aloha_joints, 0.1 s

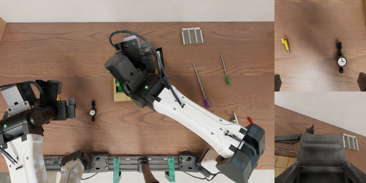R joints 54 100 87 -33 51 12, 385 14 270, 89 -14 -44, 5 -92 38, 50. L joints 21 56 55 -64 13 21, 220 310 190, 47 -2 -88, 0 -100 3, 90. Camera 62 32 784, 33 -1 -94, 0 -100 0
[0.373, 0.980, 0.960, -1.110, 0.222, 0.365, 0.97, 0.934, 1.739, 1.524, -0.567, 0.884, 0.217, 0.54]

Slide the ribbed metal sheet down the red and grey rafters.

[0.368, 0.988, 0.996, -1.112, 0.202, 0.360, 0.97, 0.932, 1.759, 1.499, -0.556, 0.919, 0.215, 0.09]
